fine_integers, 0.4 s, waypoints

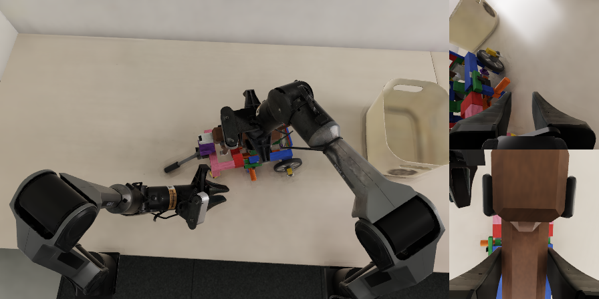R 310 -32 187, 10 29 -95, 95 24 18, 44. L 195 15 79, 25 -84 -49, -72 18 -67, 22. Camera -3 0 878, 37 2 -93, 6 -100 0
30981,-3235,18747,-18183,-24008,-4564,4397,19480,1490,7852,11944,-22539,14610,2234

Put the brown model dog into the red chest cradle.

31275,-3052,17512,-18098,-23897,-4261,0,19502,1493,7876,11883,-22615,14652,2258
